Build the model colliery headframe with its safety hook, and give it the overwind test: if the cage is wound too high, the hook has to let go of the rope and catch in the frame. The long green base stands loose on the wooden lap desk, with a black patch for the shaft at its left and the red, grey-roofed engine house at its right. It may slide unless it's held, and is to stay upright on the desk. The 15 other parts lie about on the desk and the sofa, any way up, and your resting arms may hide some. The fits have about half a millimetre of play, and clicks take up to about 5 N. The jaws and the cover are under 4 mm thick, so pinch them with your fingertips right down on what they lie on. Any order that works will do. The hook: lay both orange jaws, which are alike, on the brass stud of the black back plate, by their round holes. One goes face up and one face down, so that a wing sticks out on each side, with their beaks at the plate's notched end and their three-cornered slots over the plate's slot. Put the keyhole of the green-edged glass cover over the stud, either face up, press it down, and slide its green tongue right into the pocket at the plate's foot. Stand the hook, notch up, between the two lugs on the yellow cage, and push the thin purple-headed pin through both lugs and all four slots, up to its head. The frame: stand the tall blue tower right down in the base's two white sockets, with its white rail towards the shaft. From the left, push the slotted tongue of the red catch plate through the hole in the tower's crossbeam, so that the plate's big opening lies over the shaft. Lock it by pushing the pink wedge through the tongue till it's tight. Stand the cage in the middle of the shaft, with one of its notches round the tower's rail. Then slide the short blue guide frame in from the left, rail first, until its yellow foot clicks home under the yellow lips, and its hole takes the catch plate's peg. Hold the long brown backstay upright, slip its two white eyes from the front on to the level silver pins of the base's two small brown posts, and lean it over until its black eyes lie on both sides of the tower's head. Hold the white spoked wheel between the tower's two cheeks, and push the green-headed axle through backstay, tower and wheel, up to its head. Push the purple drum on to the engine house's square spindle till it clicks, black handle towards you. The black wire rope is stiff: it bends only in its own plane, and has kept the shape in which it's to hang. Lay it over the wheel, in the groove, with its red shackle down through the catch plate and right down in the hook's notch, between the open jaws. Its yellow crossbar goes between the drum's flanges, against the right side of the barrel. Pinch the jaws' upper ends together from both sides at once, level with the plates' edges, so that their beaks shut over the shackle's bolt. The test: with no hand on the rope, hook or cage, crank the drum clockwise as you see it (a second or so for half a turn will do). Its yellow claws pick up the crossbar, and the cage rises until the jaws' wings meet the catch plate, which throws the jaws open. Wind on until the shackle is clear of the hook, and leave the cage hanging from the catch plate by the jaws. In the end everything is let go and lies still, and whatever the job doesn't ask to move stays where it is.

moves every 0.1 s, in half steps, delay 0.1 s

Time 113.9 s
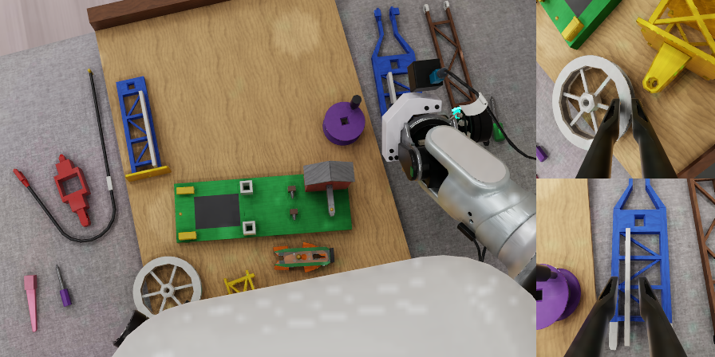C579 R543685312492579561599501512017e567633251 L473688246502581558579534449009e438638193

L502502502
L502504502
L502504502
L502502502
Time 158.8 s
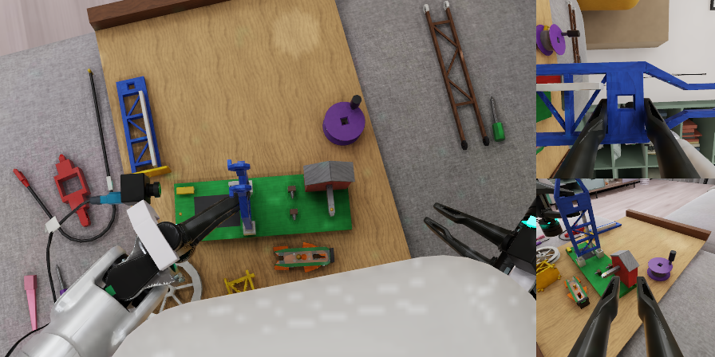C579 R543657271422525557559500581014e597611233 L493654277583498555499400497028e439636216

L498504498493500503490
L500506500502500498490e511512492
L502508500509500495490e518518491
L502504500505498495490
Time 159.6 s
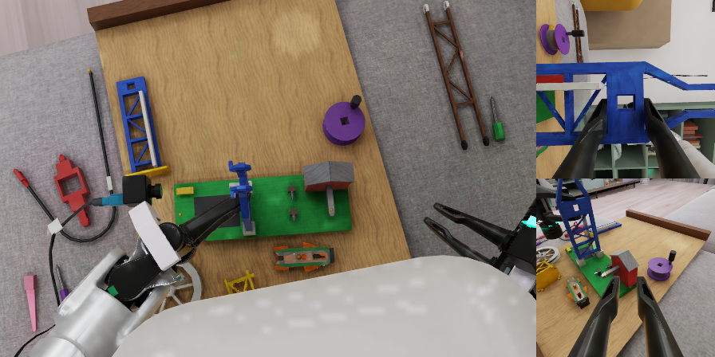C579 R543657271422525557559500581014e597611233 L493655277583498556499400498028e440637215

L498504498
L498504500
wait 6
L498504500498500500514
L498504500498500500509
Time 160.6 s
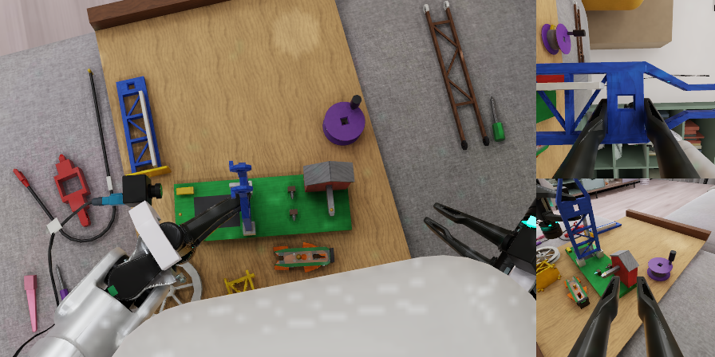C579 R543657271422525557559500581014e597611233 L493655277583499556500400499028e440637215

L500504498500500502508
hold
hold
hold
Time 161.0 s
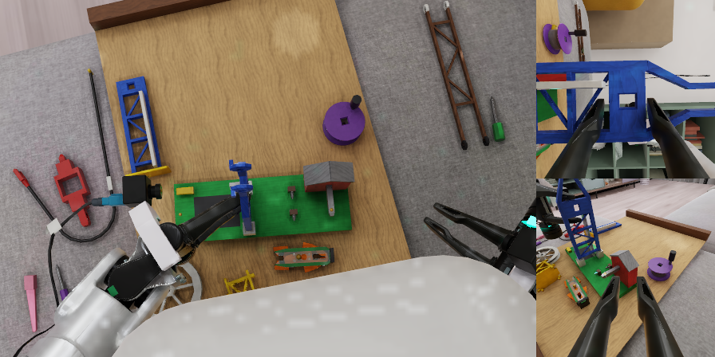C579 R543657271422525557559500581014e597611233 L493656277583500556500400499035e440637215

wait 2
L489500494
L480500487
L476498484504502503500
L478496485508502503500
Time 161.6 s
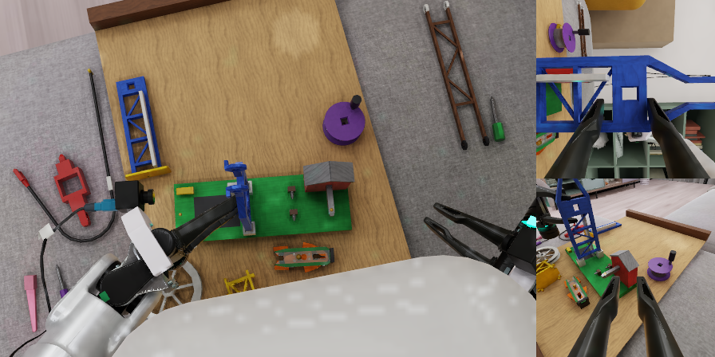C579 R543657271422525557559500581014e597611233 L491656275583501555501400499036e438636214

L476496484507502505500
L487498490
L493496493515508510500
L493494491526512518500
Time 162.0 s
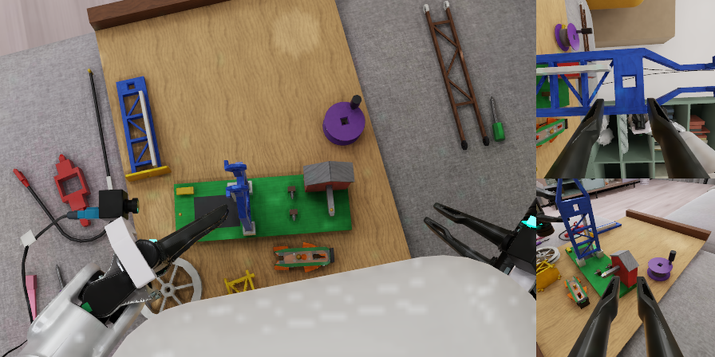C579 R543657271422525557559500581014e597611233 L487656272585501553505400494036e435635211

L489496492527514522500e497498495
L489496492527514522500e497498493
L489496490529512521489
L489496490529514523489
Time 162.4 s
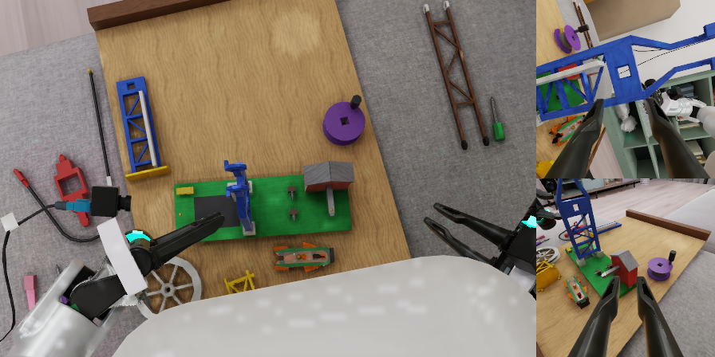C579 R543657271422525557559500581014e597611233 L485656270589506545519405474034e434634211

L491494493527514522494
L491494493529514521500
L491494491530514519500
L491496491529514521500
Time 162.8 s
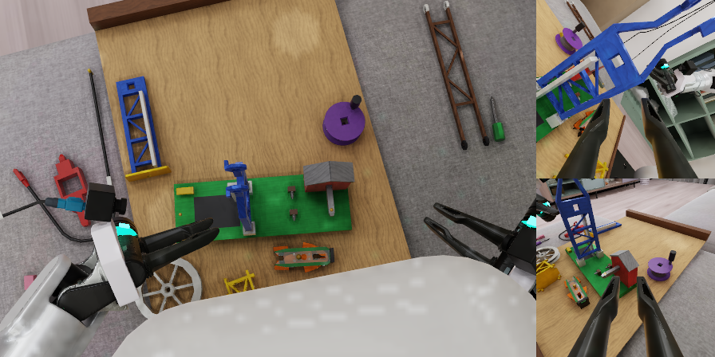C579 R543657271422525557559500581014e597611233 L483655267592512537530417453026e433632211

L493496491532514519500
L495494491532514517500
L495496491530514517500
L495498491530516515500
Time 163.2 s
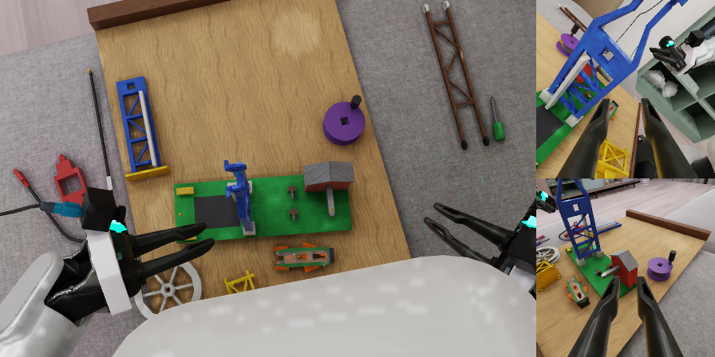C579 R543657271422525557559500581014e597611233 L482655265593518531535434433026e431630211

L495498491530516515500
L496498489532520515500
L493496491534520515500
L495496493532518515500
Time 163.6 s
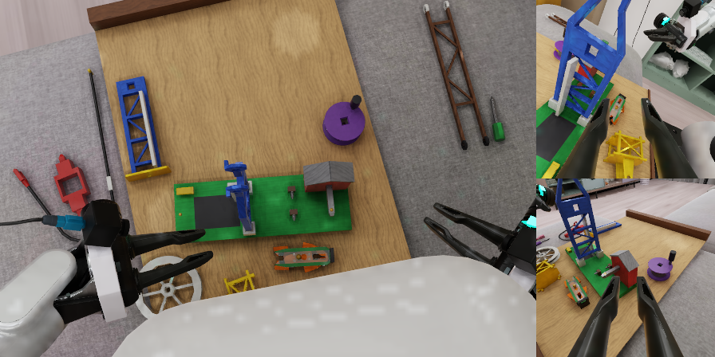C579 R543657271422525557559500581014e597611233 L481655263595522524532455417026e428622217

L500500490530518513500
L500500490530518513500
L500500490533518511500
L500498490533518509500
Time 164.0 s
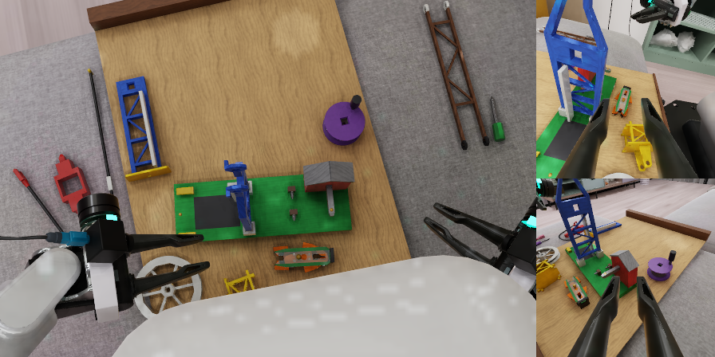C579 R543657271422525557559500581014e597611233 L481655260595527517523479405026e427620218

L500500490531518509500e498488512
L499502492531520511500e498484516
L497502491531520511500
L500502490531520509500
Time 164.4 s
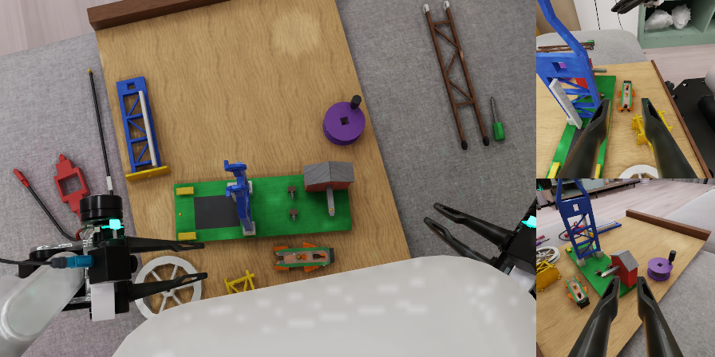C579 R543657271422525557559500581014e597611233 L481656258595530511510503401026e427618220

L501502490529522508500
L501502490529522508500
L501504490529522508500e502486514
L502504488529522506500e502484516
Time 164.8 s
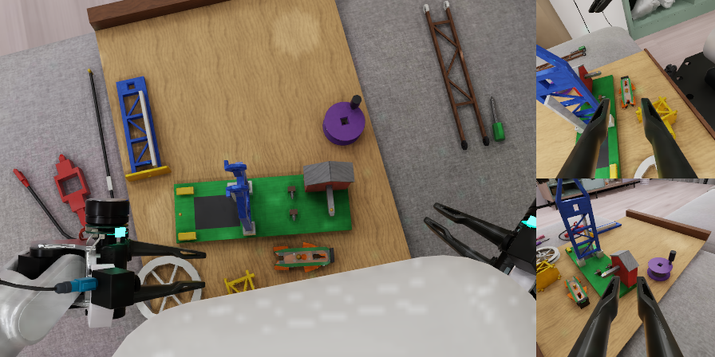C579 R543657271422525557559500581014e597611233 L481657255594535503494524403026e427618221

L500502490531524507500
L500504490529524506500
L501504490529524506500
L501506490527524508500
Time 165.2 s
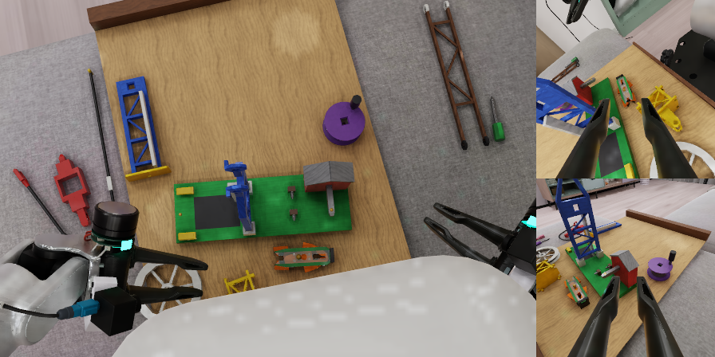C579 R543657271422525557559500581014e597611233 L481658253592540496477544413026e427616223

L502504488527526506500
L502504488527526506500
L501506490527526506500
L501508490527526506500
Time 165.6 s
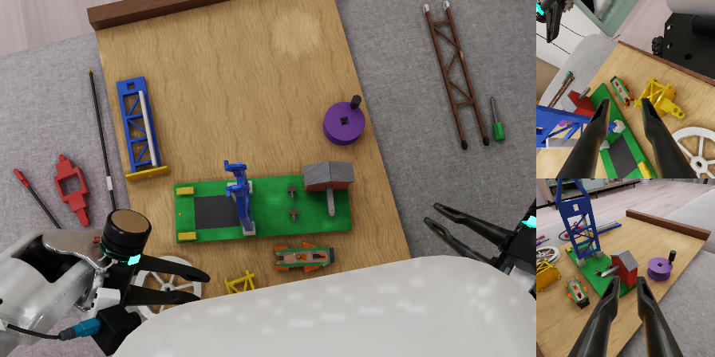C579 R543657271422525557559500581014e597611233 L480660250588546488459559430026e428615224

L501508490527526508500
L501506492527528508500
L501506492527528508500
L499508492525528508500
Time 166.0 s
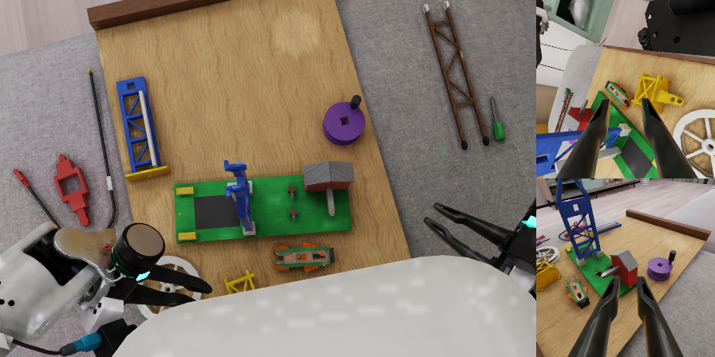C579 R543657271422525557559500581014e597611233 L480662248582555481444568452026e428614225

L499510492525528508500
L501510492525528508500
L501510494525528508500
L499508494525528508500
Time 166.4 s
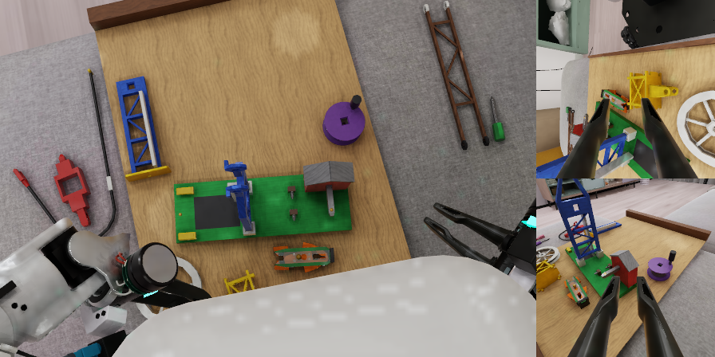C579 R543657271422525557559500581014e597611233 L480664246574563476433571478026e429613227

L499510494525528508500
L501510496523528508500
L501510496523528509500
L501510496525528510500
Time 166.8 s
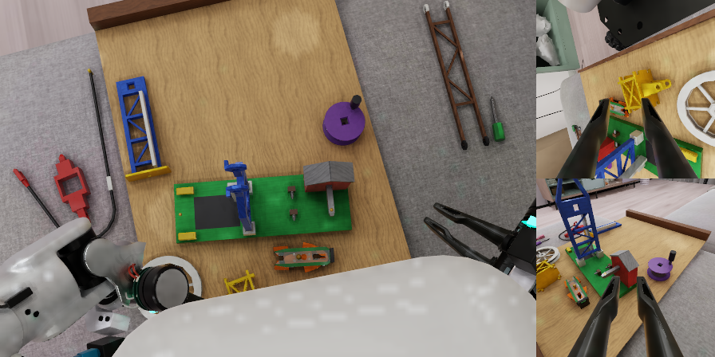C579 R543657271422525557559500581014e597611233 L479667244564572474426568505026e429612228

L503510496525528508500
L502510498525530510500
L504512499523530509500
L504512501523528509500
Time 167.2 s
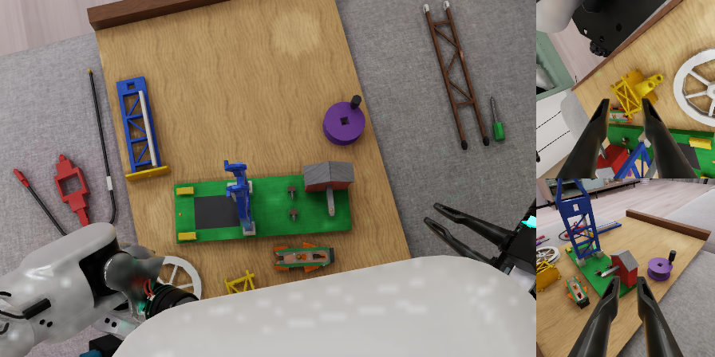C579 R543657271422525557559500581014e597611233 L479669243553581475426559532026e430612230

L504512501525528512500
L504510501525528512500
L506510501523528511500
L506512503523526511500
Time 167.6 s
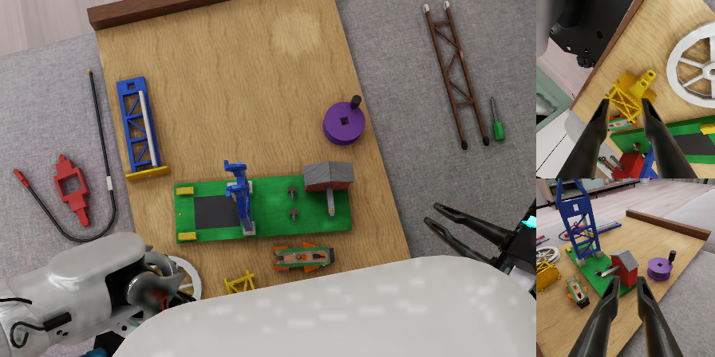C579 R543657271422525557559500581014e597611233 L480672243542589480431545556026e432611232

L504506503513516506500
L504506503511514506500
L503508505517520509500
L506506503515518508500
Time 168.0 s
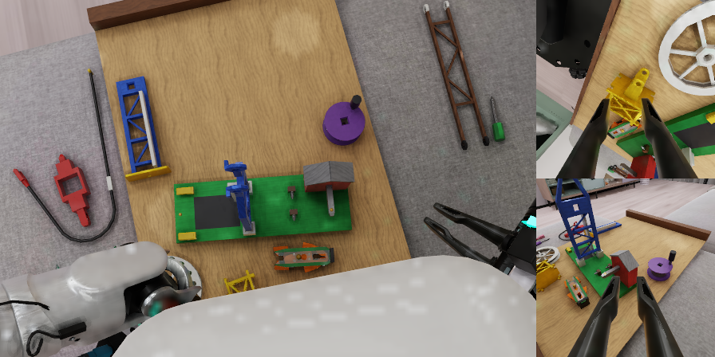C579 R543657271422525557559500581014e597611233 L480674244534593485437534570026e434611234

L506506503513516506500e508508503
L503506505513516506500e506510503
L506506503513514506500
L506506503511512506500
